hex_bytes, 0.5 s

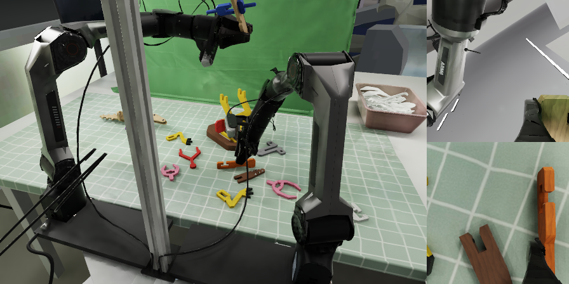R 80 490 688, -35 94 -2, -7 -1 100, 32. L 78 132 697, 96 8 -29, 28 -56 78, 24. Camera 531, 0 54 84, 100 0 0

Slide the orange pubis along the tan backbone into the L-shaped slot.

7E780A8C6800800800AEE800800800800800800FFF
